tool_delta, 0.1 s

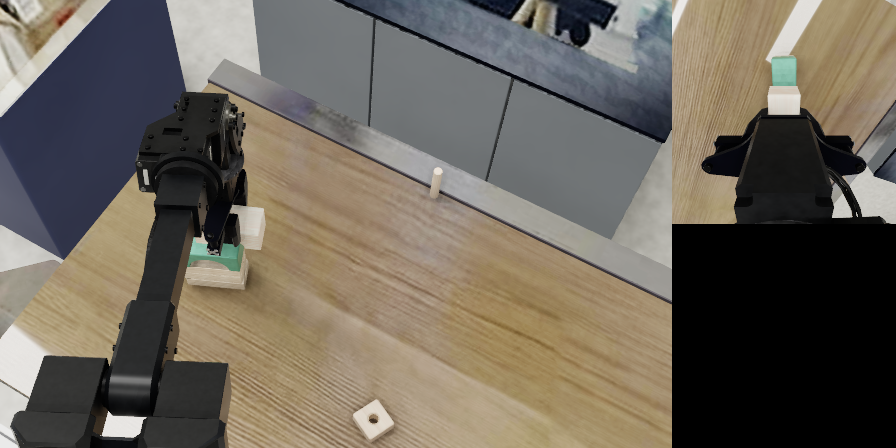R -96 717 416, -1 100 2, 13 -2 99, 29. Camera 841, 0 87 50, 100 0 0

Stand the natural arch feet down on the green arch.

R516501503499500498495
